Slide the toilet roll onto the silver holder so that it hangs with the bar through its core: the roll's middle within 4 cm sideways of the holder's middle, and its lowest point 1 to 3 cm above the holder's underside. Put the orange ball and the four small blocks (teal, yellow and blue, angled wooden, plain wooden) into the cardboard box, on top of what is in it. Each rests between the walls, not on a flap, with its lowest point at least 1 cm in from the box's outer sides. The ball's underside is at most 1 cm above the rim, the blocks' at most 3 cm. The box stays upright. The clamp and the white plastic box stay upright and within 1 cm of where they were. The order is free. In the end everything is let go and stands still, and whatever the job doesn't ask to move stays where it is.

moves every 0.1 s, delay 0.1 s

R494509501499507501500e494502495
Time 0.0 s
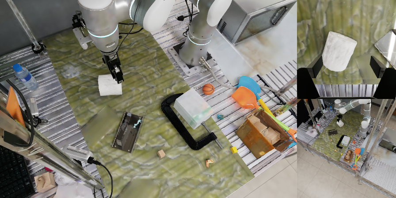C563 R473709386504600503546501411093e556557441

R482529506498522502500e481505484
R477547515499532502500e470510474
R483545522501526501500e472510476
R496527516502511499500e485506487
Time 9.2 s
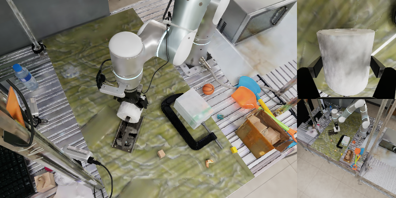C563 R491726353500600499595500469091e553560422

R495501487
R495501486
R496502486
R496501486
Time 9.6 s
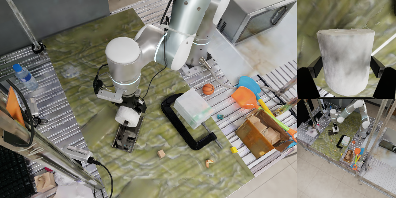C563 R489726348500600499595500469091e552562419

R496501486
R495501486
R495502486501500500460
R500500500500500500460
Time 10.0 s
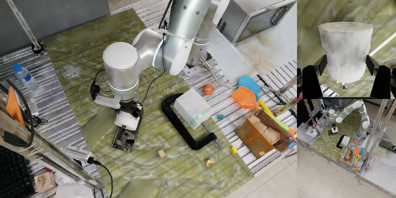C563 R487724341499600498595500469071e551562417

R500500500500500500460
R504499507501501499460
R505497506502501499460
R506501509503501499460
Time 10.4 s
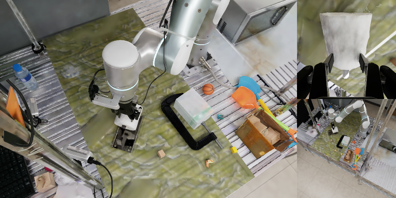C563 R486721339498600496595501469049e552562418

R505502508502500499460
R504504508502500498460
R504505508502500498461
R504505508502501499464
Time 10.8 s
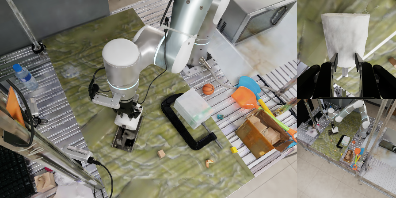C563 R487719339498600497595501469034e553561419

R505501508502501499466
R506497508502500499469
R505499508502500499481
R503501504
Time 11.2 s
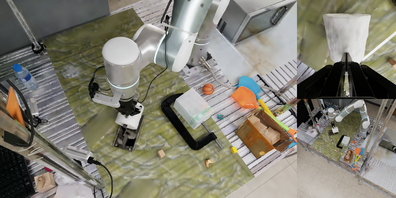C563 R487718340498600498595501469000e553561420

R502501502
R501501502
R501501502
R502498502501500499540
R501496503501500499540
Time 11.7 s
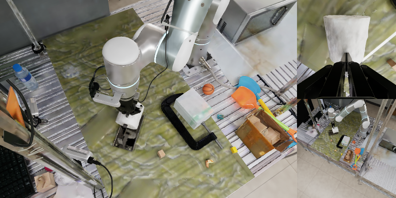C563 R488718341499600499595501469000e553561420

R500496503501501497540
R499498504501501496540
R496498502501501496540
R497500501501501498540
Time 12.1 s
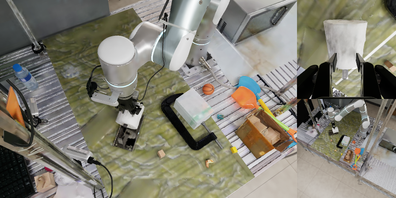C563 R489717343504600501595496469053e553561420

R497501501501500498540
R499502503501500497526
R498502502501501497514
R498502502501501498500
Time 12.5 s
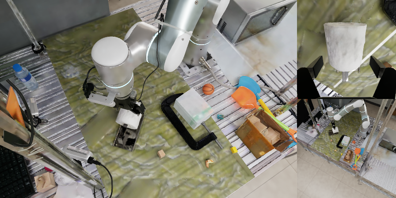C563 R489717344508600503595494468093e551562419

R498502501
R499502502501500498500
R499502503
R498502501501501498500
